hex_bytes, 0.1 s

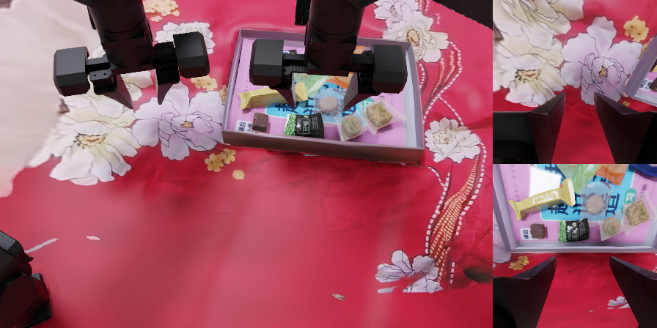R 100 453 350, 3 100 -3, 99 -3 -10, 66. L -145 459 360, -2 100 -3, 98 3 21, 36. Camera 549, 0 87 49, 100 0 0

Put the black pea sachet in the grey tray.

7A38487AB8008008003A180080080080080080093C
